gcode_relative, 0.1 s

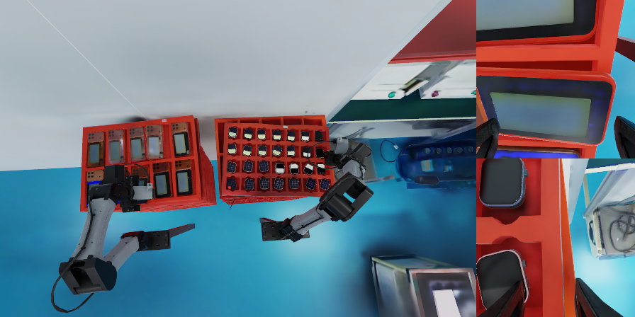R 335 -571 -18, 49 5 -87, -9 -99 -11, 45. L 204 321 76, 6 1 -100, -100 -4 -6, 97. Camera 100 -109 1063, 22 -1 -97, -7 -100 0

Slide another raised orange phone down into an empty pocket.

T1 G91 G1 X0.0 Y0.0 Z0.0 A0.0 B0.0 C0.0 S44.2
T2 G91 G1 X0.5 Y-0.5 Z0.5 A0.0 B0.0 C0.0 S98.2
